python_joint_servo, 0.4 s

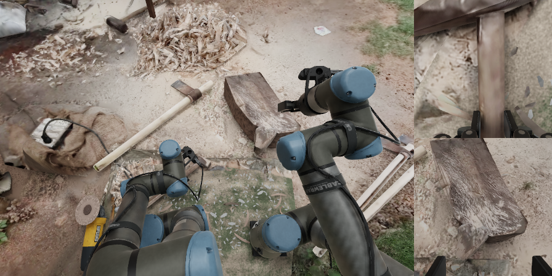R joints -72 -54 -113 -77 83 16, 376 -285 429, 47 0 -88, 0 -100 0, 88. L joints -76 -70 -155 -44 89 64, 266 154 51, 3 -3 -100, -77 -64 0, 28. Camera -82 12 1035, 50 2 -87, 1 -100 -2
right.servo_j([-1.262, -0.948, -1.979, -1.336, 1.446, 0.274])
right.gripper.move(0.088)
left.servo_j([-1.324, -1.229, -2.698, -0.763, 1.558, 1.119])
left.gripper.move(0.028)

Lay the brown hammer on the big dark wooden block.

left.servo_j([-1.344, -1.131, -2.610, -0.950, 1.558, 1.098])
left.gripper.move(0.000)
